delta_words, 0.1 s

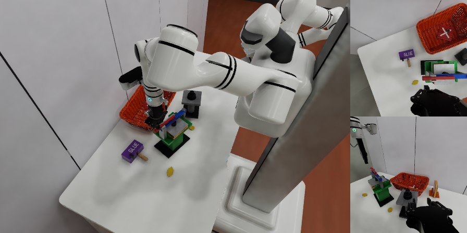R 178 720 846, -90 42 -11, -12 0 99, 39. L -67 670 513, 0 100 0, 70 0 72, 0. Camera 912, 0 77 64, 100 0 0

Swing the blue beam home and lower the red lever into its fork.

R right 0 tipaway 0 close 1 L right 2 up 27 near 36 tipaway 0 open 39
